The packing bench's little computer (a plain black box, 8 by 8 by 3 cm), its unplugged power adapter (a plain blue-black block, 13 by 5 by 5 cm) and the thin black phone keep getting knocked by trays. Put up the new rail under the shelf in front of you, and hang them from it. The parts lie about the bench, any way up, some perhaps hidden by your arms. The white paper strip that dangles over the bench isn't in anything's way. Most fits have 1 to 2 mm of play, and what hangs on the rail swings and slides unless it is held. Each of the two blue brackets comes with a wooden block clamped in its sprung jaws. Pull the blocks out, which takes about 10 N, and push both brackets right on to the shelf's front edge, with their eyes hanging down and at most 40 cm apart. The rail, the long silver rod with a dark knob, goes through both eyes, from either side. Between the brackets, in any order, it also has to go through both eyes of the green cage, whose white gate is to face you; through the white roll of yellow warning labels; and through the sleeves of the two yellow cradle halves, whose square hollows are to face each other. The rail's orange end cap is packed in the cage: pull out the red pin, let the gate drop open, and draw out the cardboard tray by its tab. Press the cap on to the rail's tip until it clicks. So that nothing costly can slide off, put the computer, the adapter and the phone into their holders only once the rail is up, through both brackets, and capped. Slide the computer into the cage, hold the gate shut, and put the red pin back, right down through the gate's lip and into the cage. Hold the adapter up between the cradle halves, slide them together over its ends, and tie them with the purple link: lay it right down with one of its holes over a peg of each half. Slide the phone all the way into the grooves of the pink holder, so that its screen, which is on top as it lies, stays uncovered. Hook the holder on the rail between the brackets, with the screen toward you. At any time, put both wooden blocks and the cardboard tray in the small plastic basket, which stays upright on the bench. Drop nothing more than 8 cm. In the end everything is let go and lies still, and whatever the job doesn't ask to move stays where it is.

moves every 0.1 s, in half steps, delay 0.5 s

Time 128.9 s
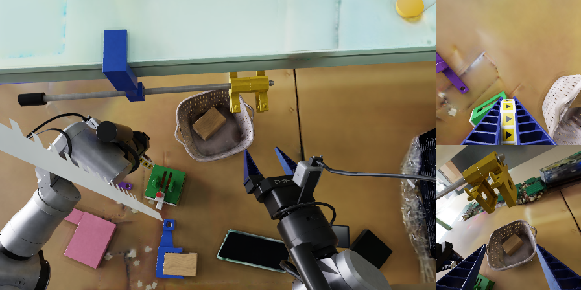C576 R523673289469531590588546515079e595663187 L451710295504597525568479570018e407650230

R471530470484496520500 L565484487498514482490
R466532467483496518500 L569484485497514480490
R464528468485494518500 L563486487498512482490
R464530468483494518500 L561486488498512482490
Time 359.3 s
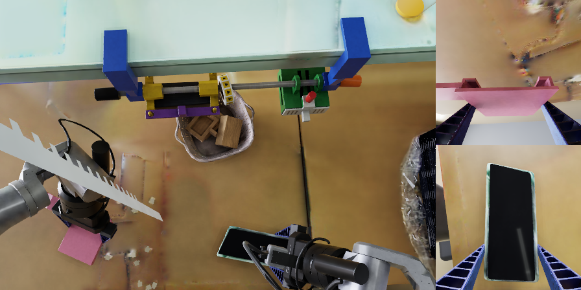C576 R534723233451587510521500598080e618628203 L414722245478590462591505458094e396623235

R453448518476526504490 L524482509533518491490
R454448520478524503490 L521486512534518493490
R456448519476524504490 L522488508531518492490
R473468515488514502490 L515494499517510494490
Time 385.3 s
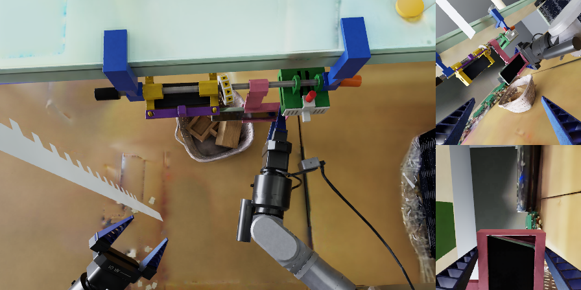C576 R538692319522499598499600502098e570673202 L464684248571485569560565453102e382637200

R490500463
R490496457
R489502453e512500479
R494498475e512498492
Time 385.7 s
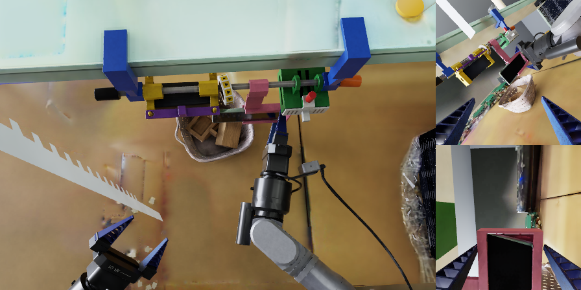C576 R538692315522498598500600502102e571674200 L464684248571485569560565453102e382637200

R493498479
R494498477
R494500477
R494500481
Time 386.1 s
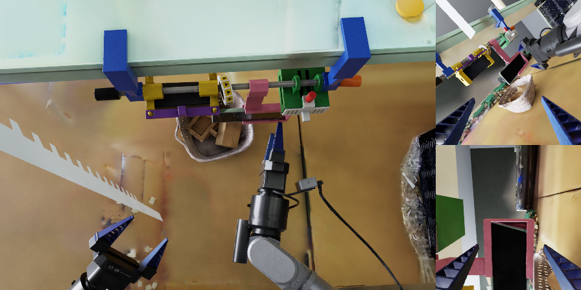C576 R536692306522498598500600502102e572675194 L464684248571485569560565453102e382637200

R495498485
R496498487
R496498487
R497500486
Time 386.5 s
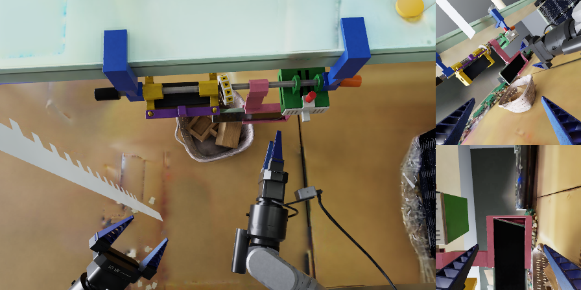C576 R535692302522499598499600502102e573674191 L464684248571485569560565453102e382637200

R497498486
R497498492
R497498497
hold
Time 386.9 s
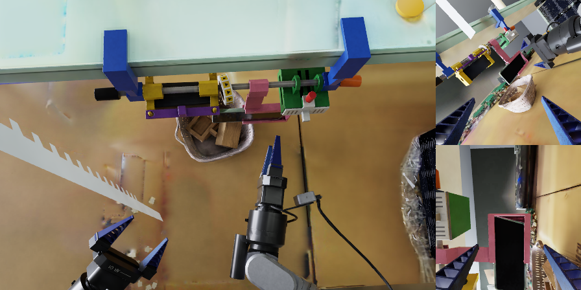C576 R534692299522499598499600502102e573675190 L464684248571485569560565453102e382637200

hold
hold
hold
hold
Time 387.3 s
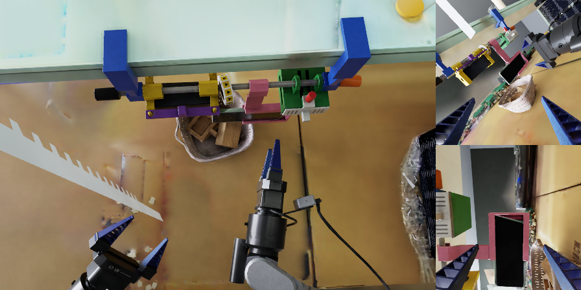C576 R534693297522499598499600501102e573675188 L464684248571485569560565453102e382637200

hold
hold
hold
hold
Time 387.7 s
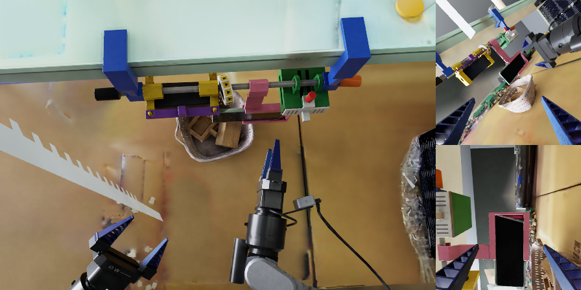C576 R534692297522499598499600502102e573675188 L464684248571485569560565453102e382637200

hold
hold
hold
hold
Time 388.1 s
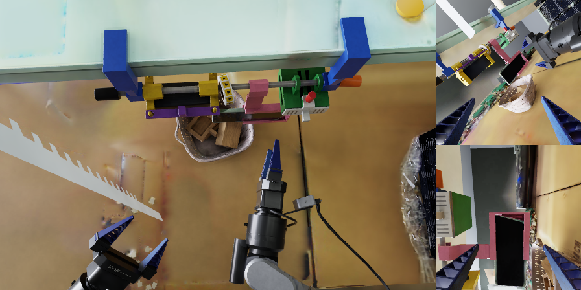C576 R534692297522499598499600502102e573675188 L464684248571485569560565453102e382637200

done
